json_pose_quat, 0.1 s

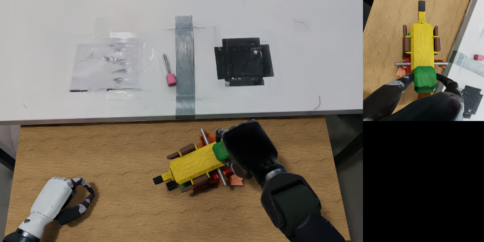R 422 -94 118, 21 26 -94, 86 42 30, 37, tips 0 99 171, 1 154 187, -13 98 116, -31 103 119, -51 105 116. L 358 202 -25, 27 -88 -39, 88 7 46, 0, tips 37 100 170, 37 122 179, 37 94 119, 53 96 115, 70 102 112. Camera 126 -17 905, 42 2 -91, 4 -100 0
{"right": {"position": [0.422, -0.094, 0.118], "rotation": [0.020, 0.514, 0.841, 0.167], "gripper": 0.037, "thumb": [0.000, 0.099, 0.171], "index": [0.001, 0.154, 0.187], "middle": [-0.013, 0.098, 0.116], "ring": [-0.031, 0.103, 0.119], "little": [-0.051, 0.105, 0.116]}, "left": {"position": [0.358, 0.202, -0.025], "rotation": [0.514, 0.652, 0.521, -0.200], "gripper": 0.000, "thumb": [0.037, 0.100, 0.170], "index": [0.037, 0.122, 0.179], "middle": [0.037, 0.094, 0.119], "ring": [0.053, 0.096, 0.115], "little": [0.070, 0.102, 0.112]}}

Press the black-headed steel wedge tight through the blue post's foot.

{"right": {"position": [0.405, -0.072, 0.117], "rotation": [0.011, 0.546, 0.818, 0.178], "gripper": 0.000}, "left": {"thumb": [0.037, 0.099, 0.170], "index": [0.037, 0.123, 0.179], "little": [0.070, 0.102, 0.111]}}
